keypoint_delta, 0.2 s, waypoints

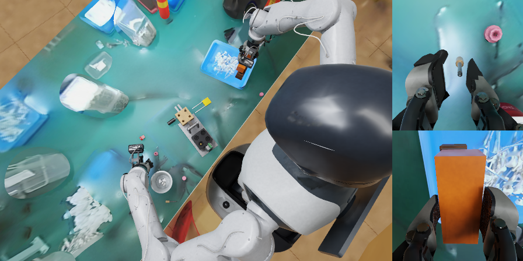R 269 1053 601, -12 97 -22, -89 0 45, 45. L -252 1126 71, -5 91 42, 99 0 10, 19. Camera 1179, 1 98 20, 100 -1 0

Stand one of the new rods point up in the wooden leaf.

R504506493492500510518502497 L502508500506501498497501498
